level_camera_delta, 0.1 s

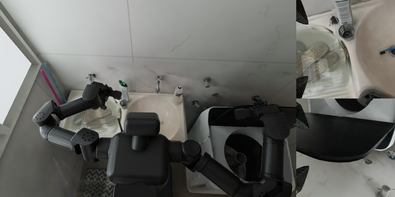R 619 898 462, 36 79 50, -22 -45 87, 71. L -271 1126 611, 4 99 15, -26 15 -95, 95. Camera 1363, 1 87 50, 100 -1 0

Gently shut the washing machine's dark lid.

R506520502500500502496 L500500500500500500499
